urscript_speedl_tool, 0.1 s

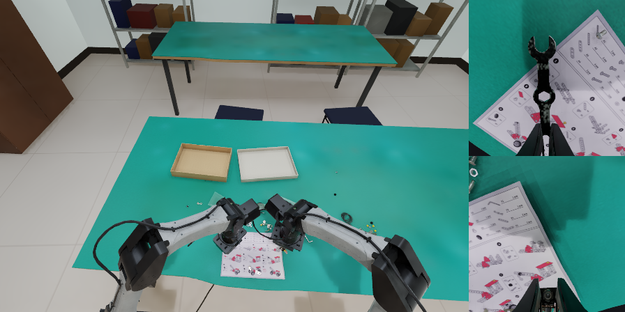R 177 809 292, -1 100 2, 91 2 -41, 13. L -15 820 292, -2 100 -1, 70 2 71, 8. Camera 883, 0 75 66, 100 0 0

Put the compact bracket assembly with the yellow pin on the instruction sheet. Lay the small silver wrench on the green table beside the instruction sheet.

speedl(in_tool([-0.045, -0.115, -0.005, -0.02, 0.02, 0.01]), a=5) # right
rq_move(235) # right
speedl(in_tool([0.018, -0.102, -0.001, 0.06, -0.01, 0.55]), a=5) # left
rq_move(245) # left
